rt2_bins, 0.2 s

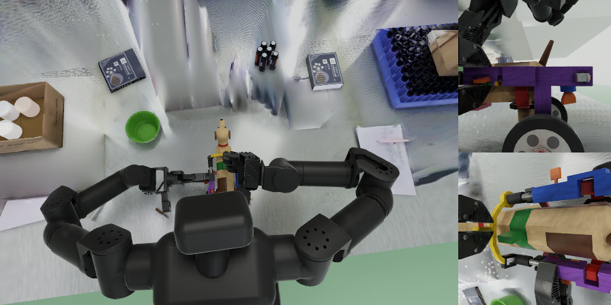R 352 -42 192, 49 24 -84, -3 96 26, 12. L 282 22 134, 1 -100 0, 4 0 -100, 23. Camera 43 -41 1224, 30 -1 -96, -4 -100 -1

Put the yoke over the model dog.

0 128 131 127 119 129 128 255 128 128 128 128 128 128 255
